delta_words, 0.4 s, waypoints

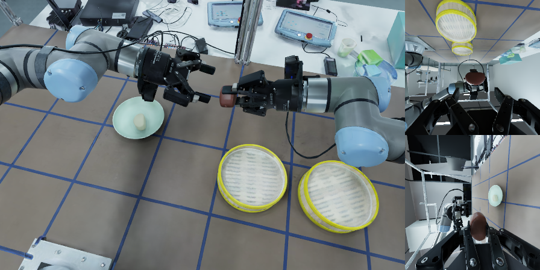R 67 459 379, -94 27 22, 26 96 -5, 37. L 26 433 388, 95 26 -15, 16 0 99, 87. Camera 785, 0 87 50, 100 -1 0

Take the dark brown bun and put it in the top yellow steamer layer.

R right 93 down 108 near 25 tipnear 2 cw 2 tipright 23 open 1 L right 0 tipaway 0 open 1
